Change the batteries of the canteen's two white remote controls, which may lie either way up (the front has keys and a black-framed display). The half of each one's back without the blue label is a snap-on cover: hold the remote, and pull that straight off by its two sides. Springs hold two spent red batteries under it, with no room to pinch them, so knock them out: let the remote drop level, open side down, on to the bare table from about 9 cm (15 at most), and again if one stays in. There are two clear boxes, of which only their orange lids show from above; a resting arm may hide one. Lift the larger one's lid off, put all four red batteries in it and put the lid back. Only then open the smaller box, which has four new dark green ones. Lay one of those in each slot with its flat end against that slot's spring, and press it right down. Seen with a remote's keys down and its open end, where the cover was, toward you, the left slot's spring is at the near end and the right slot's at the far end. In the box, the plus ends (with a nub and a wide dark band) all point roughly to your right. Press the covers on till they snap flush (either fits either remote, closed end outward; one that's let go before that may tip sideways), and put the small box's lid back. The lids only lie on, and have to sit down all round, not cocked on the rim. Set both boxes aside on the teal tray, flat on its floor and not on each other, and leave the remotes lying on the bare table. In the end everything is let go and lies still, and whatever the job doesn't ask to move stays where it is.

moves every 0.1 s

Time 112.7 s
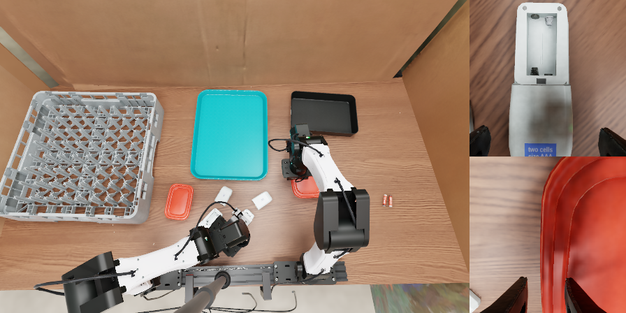C568 R551724320500600497600500506022 L497725272526593526572499431072

R500499501501500500485
R500499501501500500485
R500499500500500500494
hold
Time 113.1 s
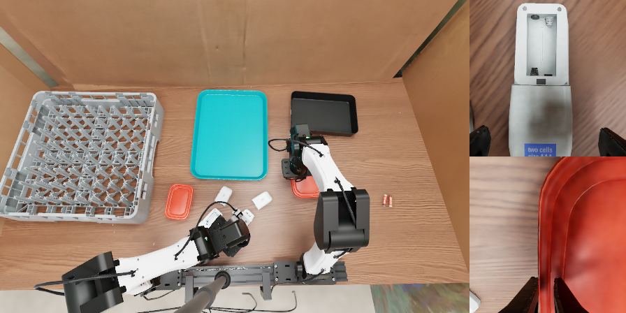C568 R551723320500600498600500506008 L497725272526593526572499431072

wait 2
R500491505503500500500
R500482511506500501500
R500473511506500501500
R500465511506500501500
R506469509504500500500
R511479507503501501500
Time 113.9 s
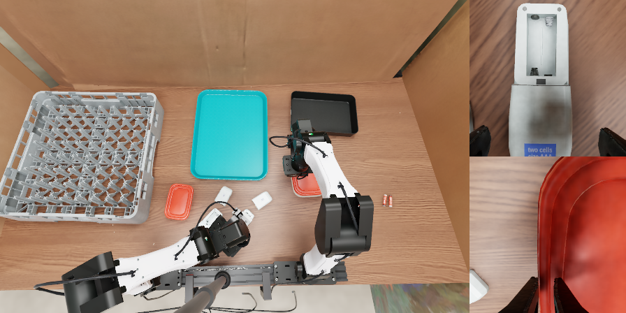C568 R551717321500600500600500507008 L497725272526593526572499431072

R515487504
R514490504
R511489504502500500500
R510489503501500500500
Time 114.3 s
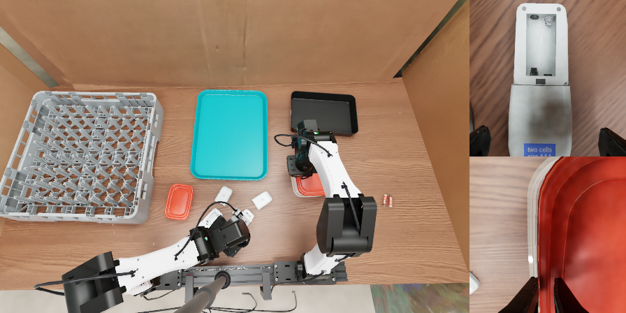C568 R554716320500600498600500507008 L497725272526593526572499431072

R511488504
R512489505502501501500
R512489504
R510490505
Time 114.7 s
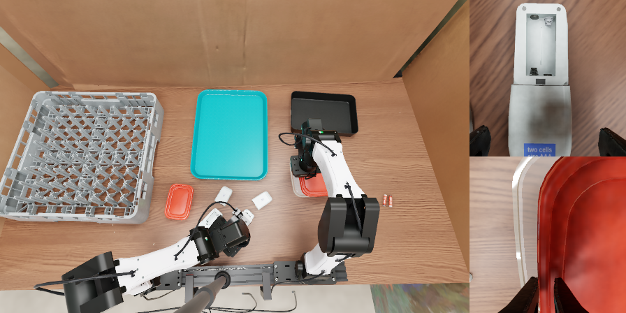C568 R557715319500600497600500507008 L497725272526593526572499431072

R507490506
R504490506
R503490506
R503491506
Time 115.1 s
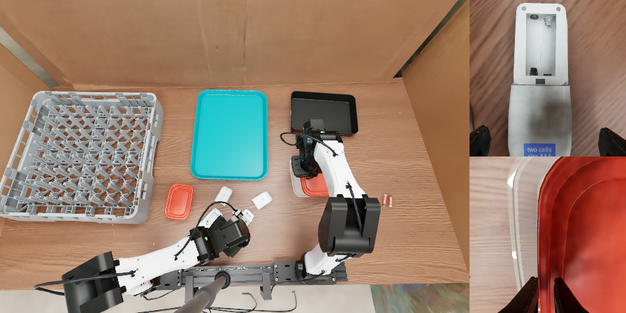C568 R557715320500600497600500508008 L497725272526593526572499431072

R503491506
R503492506
R501494503
R500497502
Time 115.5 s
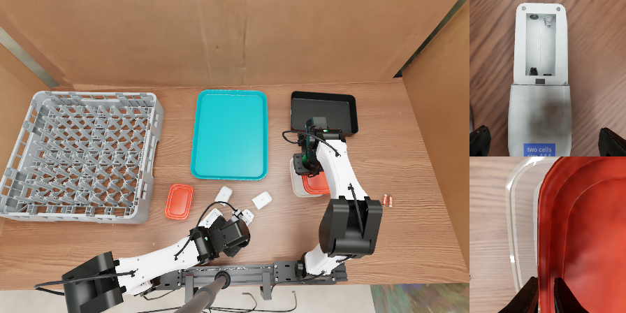C568 R558713321500600499600500507008 L497725272526593526572499431072

hold
hold
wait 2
R513499506499503500500 L494489503500498500500
R527498512499505499500 L488478506501496499500
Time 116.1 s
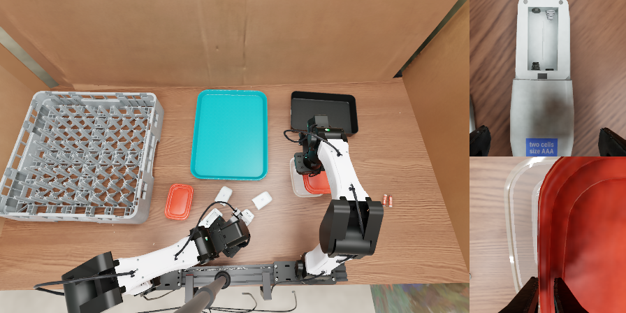C568 R560711322500600501600500505008 L495725271524594525572500431072

R536500516499506499500 L486468510503494497500
R538509515497505499500 L483466515505491495500
R538513513496505499500 L476471519505489496500
R539513515496505499500 L470475521506487498500
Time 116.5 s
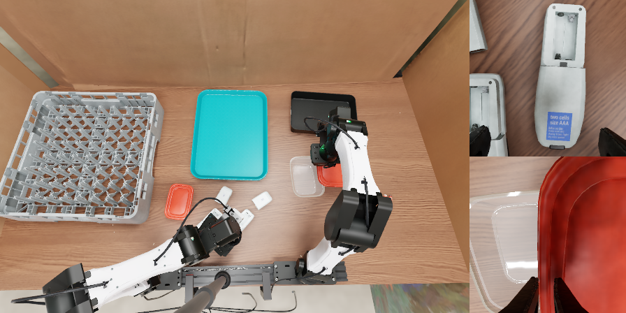C568 R573709329501600503600499496008 L489716273525593528576499435072

R526512509496503499500 L478483517505490499500
R526514510496502499500 L474485519506489499500
R529514510496503499500 L466485521507487500500
R534515514496504498500 L459483523508485499500
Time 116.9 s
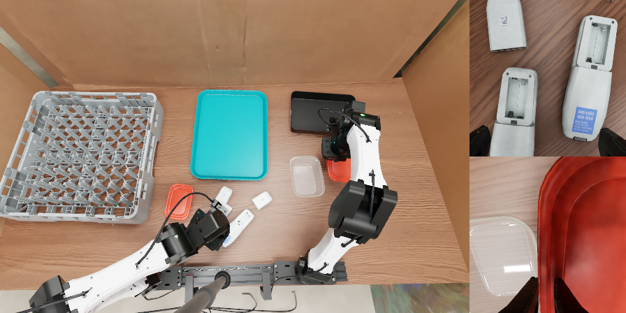C568 R582709333501600503600499491008 L482710277524591534583499444072

R532519510496504499500 L456485522508484500500
R527523509496503499500 L453490520507484502500
R523524507496503499500 L452493518506485503500
R516528504495502499500 L451494518506486504500
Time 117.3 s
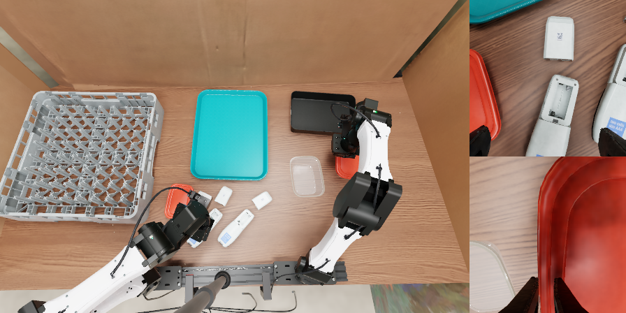C568 R591711337501600503599499486008 L470703283521587544591499459072

R511531502495501499500 L451494517505486504500
R508532502496500499500 L452495516505487504500
R505535499496500499500 L453494515505487504500
R503538495494500500500 L454493514505488504500
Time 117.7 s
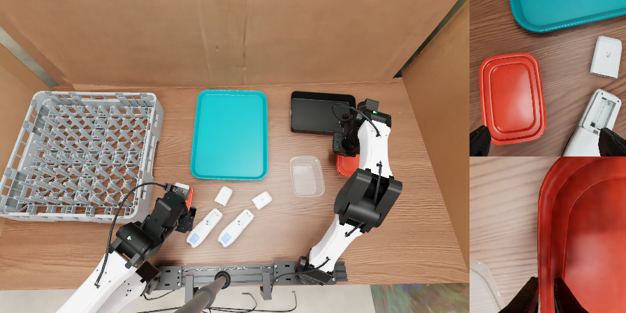C568 R593715340503600506599498485008 L456698289512585552597502475072

R500543489492500501500 L456492513504489503500
R500545488492500501500 L458490513504489502500
R499544487492500501500 L459488513504490501500
R499543487492500501500 L462485514505491501500
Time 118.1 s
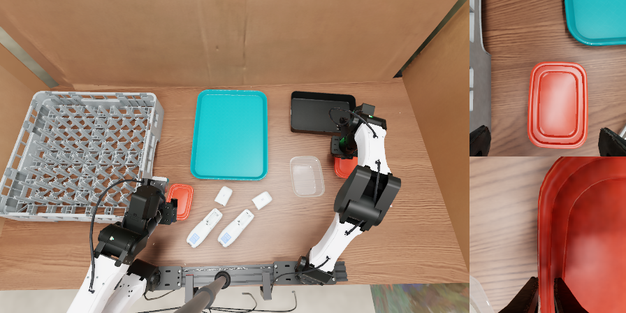C568 R593722340503600506599498485008 L441696294502583556600503492072

R499541487492500500500 L463482515505491501500
R499541487492500500500 L463482516506491500500
R499540487492500501500 L463482517506491500500
R498534487492500501500 L463483517506491500500
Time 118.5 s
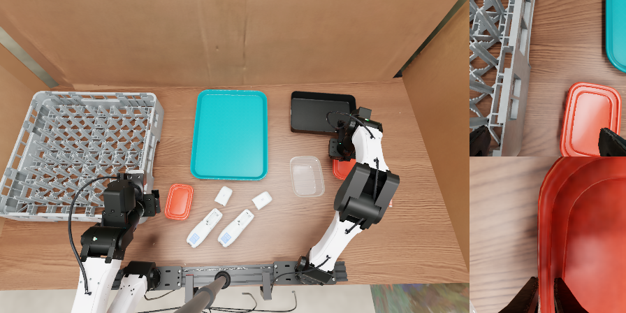C568 R594727340503600506599498486008 L428690298493579560600503507072

R498529486492500501500 L464482518506491500500
R498525487493500501500 L466484516505491500500
R498525487493500501500 L476488512504494500500
R498524487493500500500 L480490510503495500500
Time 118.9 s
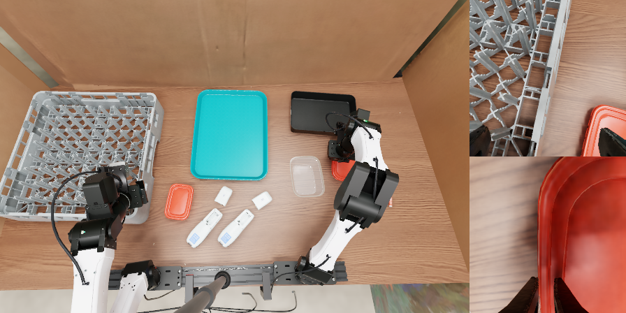C568 R593730339502600503599498486008 L418686302487578561598502518072

R499520489494500500500 L480489510504496501500
R500511494496500500500 L479489511504495501500
R500504498 L482491509504496501500
L485492507503496501500
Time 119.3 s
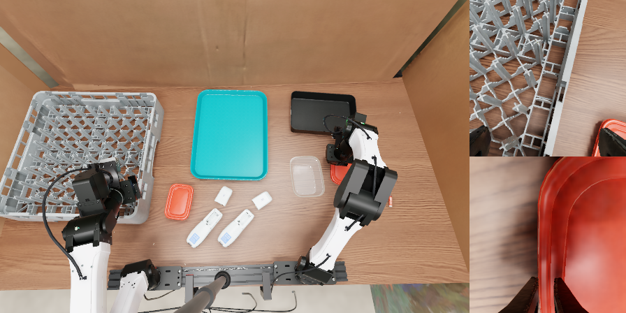C568 R593733337502600499599498486008 L414684304484577562597501523072

L487493506503497501500
L487493506503497501500
L487493506503497500500
L487493506503497501500
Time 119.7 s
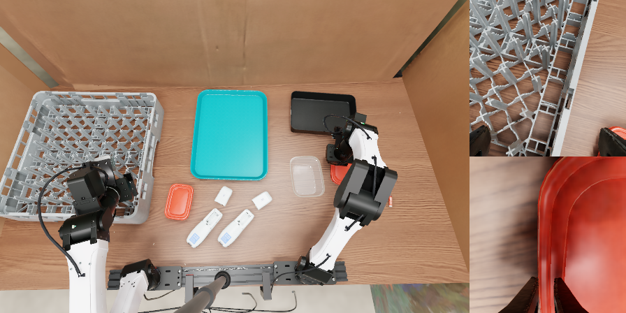C568 R593733337502600499599497486008 L410683306482576563596501526072

L488493505503498501500
L490495504
L493495503
L495496503
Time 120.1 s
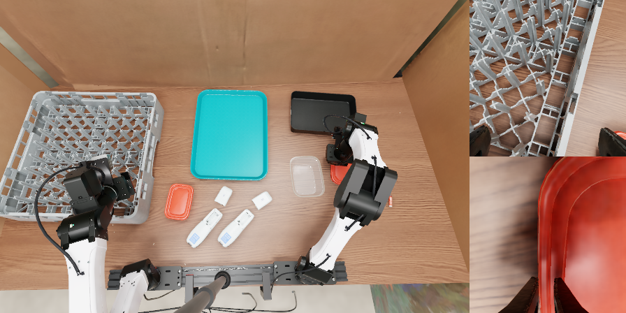C568 R593733337502600499599497486008 L409683306482575563596500528072

L495496503
L495496503
L495496503
L496497501
L497498501
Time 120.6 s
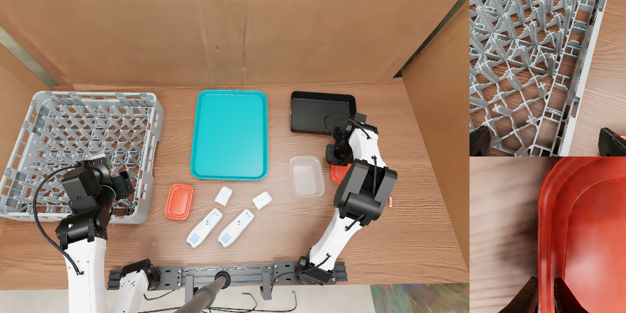C568 R593733337502600499599497486008 L408682307481574564596501528072

hold
hold
hold
hold
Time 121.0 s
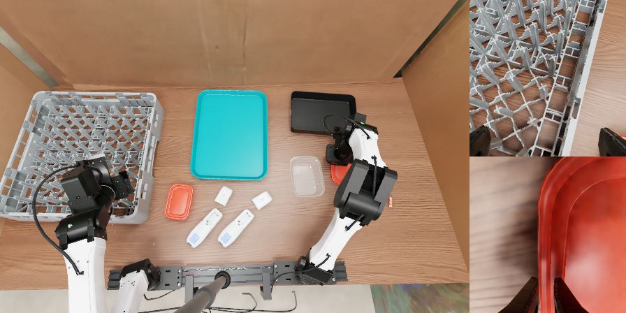C568 R593733337502600499599497486008 L408682307481574564596501528072

R500500501500500500514
R500500501500500500514
R501499501501500500508
R501497502
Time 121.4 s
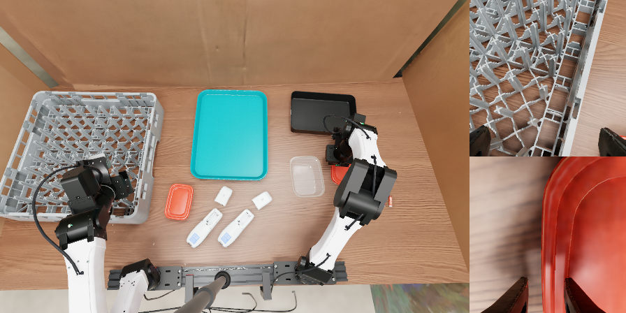C568 R593734337502600498599498486021 L408682307481574564596501528072

R500497501
R500497501
R503488507503500498500
R505478512506500497500
R505468512506500497500
R505458512506500497500
R508450501506501498520
R513445492507502498520
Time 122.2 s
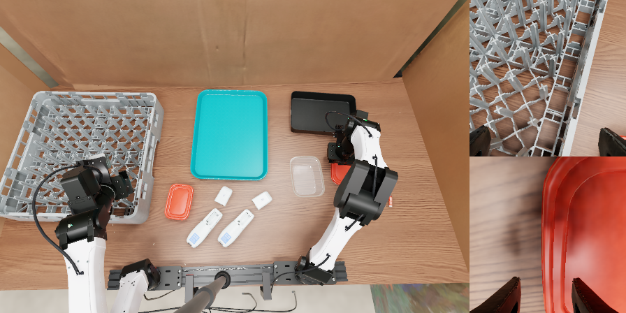C568 R594729335502600496599498485035 L408682307481574564596501528072

R518448481507503498511
R521455474508503498500
R516468472506502499500
R512479466503502500500
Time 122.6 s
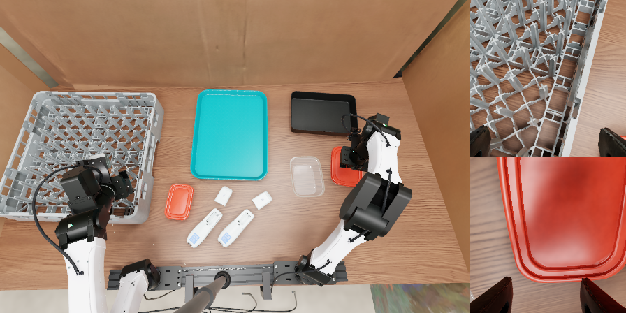C568 R601719327503600499598497480041 L408682307481574564596501528072

R511484464502501501500
R512484462502502501500
R513483463503502501500
R512484467504501500500
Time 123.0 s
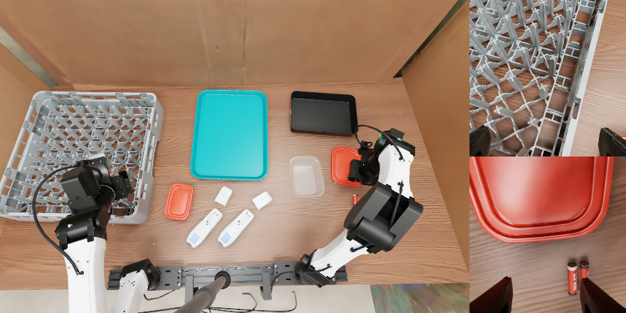C568 R606719313500600495597498476041 L408682307481574564596501528072

R509485472504500500500
R507486479504500500500
R505489485505500500500
R503491488505500500500
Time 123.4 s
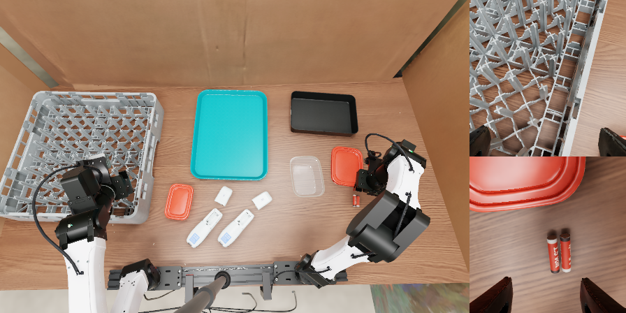C568 R609719305499600494597499474041 L408682307481574564596501528072

R502492490505499499500
R502491493505499499500
R501490494505499499500
R502490495505500499500
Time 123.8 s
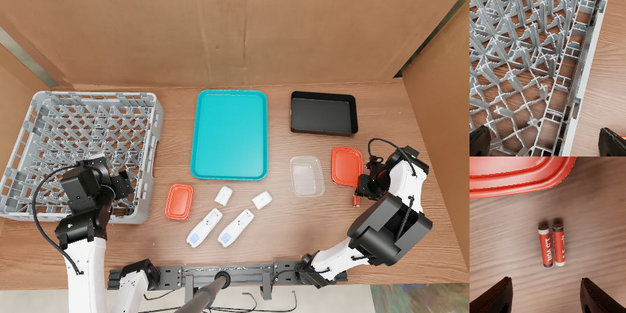C568 R610720302498600493597500474041 L408682307481574564596501528072

R502490495505500499500
R502490495505500499500
R501489498505500498500
R500488500505500498500
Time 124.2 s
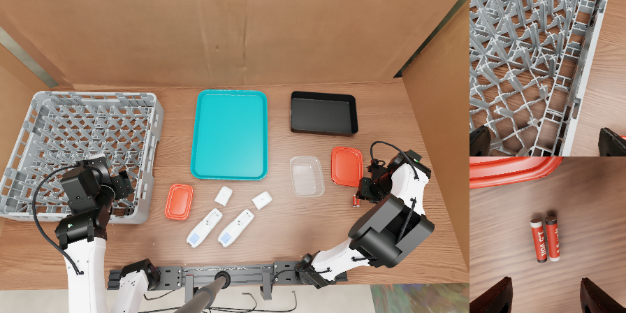C568 R611721300498600493596500473041 L408682307481574565596501528072

R499488502505500498500
R499488502505500498500
R499488502505500498500
R499487502505500498500
R500489503505500499500
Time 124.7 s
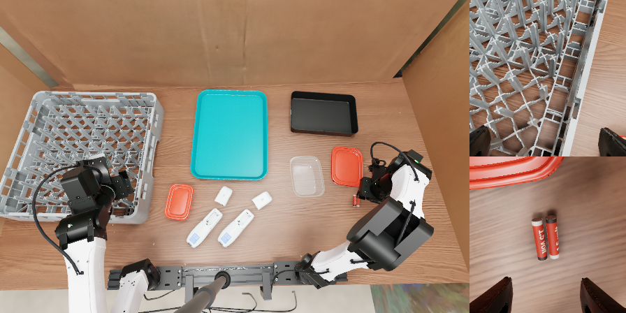C568 R611720300499600495596500473041 L408682307481574565596501528072

R499494502503500500500
hold
hold
hold
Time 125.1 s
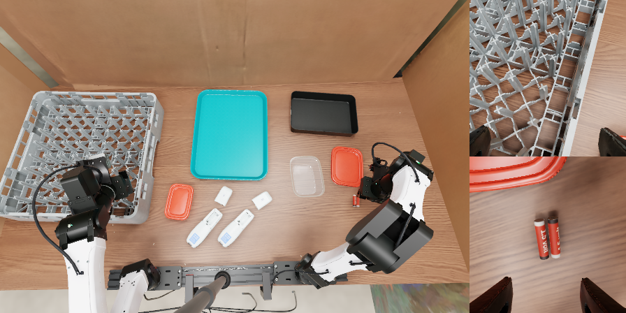C568 R611718300499600498596500473041 L408682307481574565596501528072

hold
hold
R501513500500495500500
R501523500500491500500
R499523498499491501500
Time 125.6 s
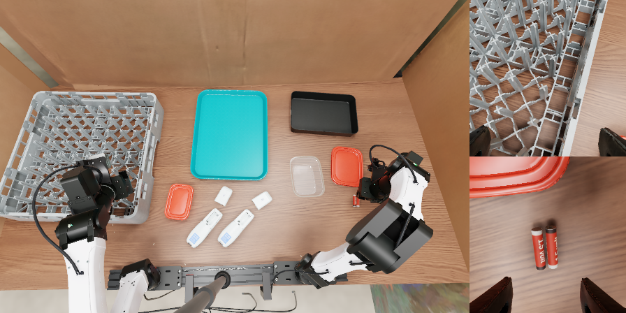C568 R611721301501600500597499478041 L408682307481574565596501528072

R498524496497491502500
R498525497497493502500
R498526496497494502500
R497526495496495503500
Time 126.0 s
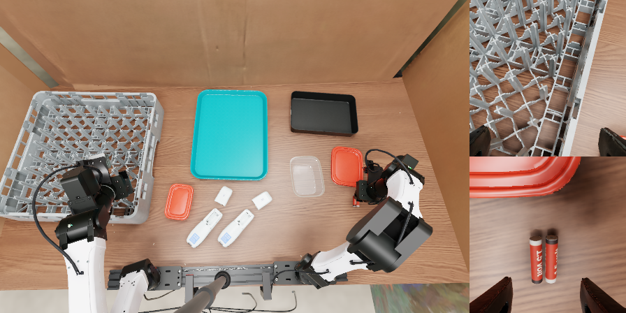C568 R611726301502600502599498485041 L408682307481574565596501528072

R497523496496497503500
R498521496496498503500
R497518496496499503500
R497518496496499503500
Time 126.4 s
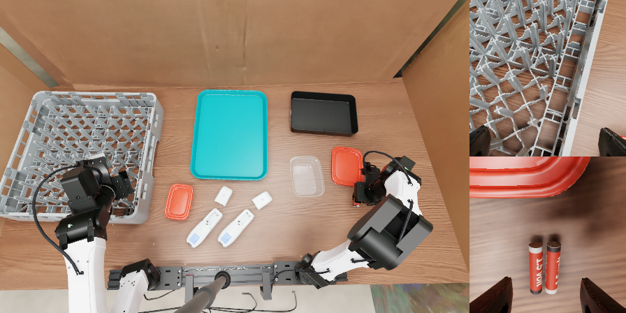C568 R611729301501600501599499487041 L408682307481574565596501528072

R498519496497500502500
R498520496497500502500
R497518495496500503500
R497515495496500503500
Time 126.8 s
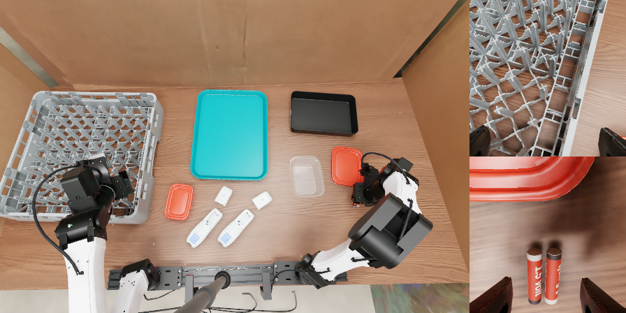C568 R611731301502600501599499487041 L408682307481574565596501528072

R497513496496500503500
R498512496496500503500
R498512496496500503500
R498511497497500502500
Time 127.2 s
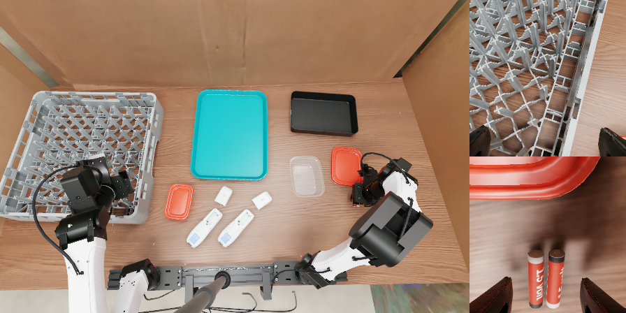C568 R611732301500600500599500487041 L408682307481574565596501528072

R499508498
R500503499
R500503499
hold
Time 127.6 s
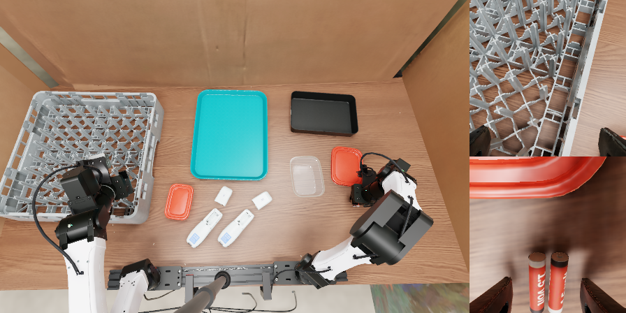C568 R611734300499600499599501487041 L408682307481574565596501528072

hold
hold
hold
R500500499499500500460
